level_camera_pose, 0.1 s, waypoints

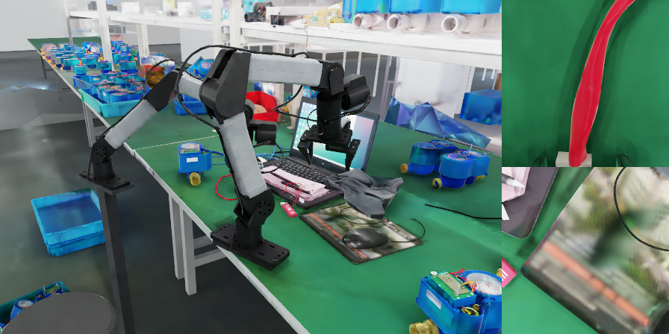R 200 371 954, 12 96 27, 90 1 -44, 97. L -29 531 1171, -5 100 0, -94 -4 -35, 28. Camera 544, 0 37 93, 100 0 0
R550593489512596527590501456097 L493633543495600500406496465028

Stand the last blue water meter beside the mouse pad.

R549592489512596527590501456098 L494622543498600500406498465029
